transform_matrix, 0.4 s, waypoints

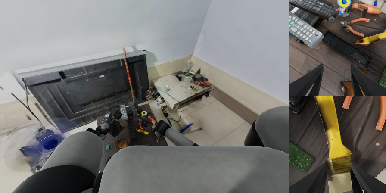R 376 2 41, 15 22 -96, 84 -55 1, 36. L 404 218 119, 51 -44 -74, -64 -77 1, 46. Base. Camera 63 59 755, 70 0 -71, 0 -100 1
right matrix: 0.525 0.837 0.154 0.376 0.808 -0.547 0.218 0.002 0.267 0.010 -0.964 0.041; gripper: 0.036
left matrix: 0.569 -0.642 0.514 0.404 -0.466 -0.766 -0.442 0.218 0.678 0.012 -0.735 0.119; gripper: 0.046
base: 0.000 0.000 0.000

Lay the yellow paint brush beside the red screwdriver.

right matrix: 0.361 0.926 0.108 0.349 0.898 -0.377 0.228 -0.014 0.252 0.014 -0.968 0.071; gripper: 0.030
left matrix: 0.407 -0.820 0.403 0.395 -0.575 -0.572 -0.585 0.192 0.710 0.006 -0.704 0.114; gripper: 0.048
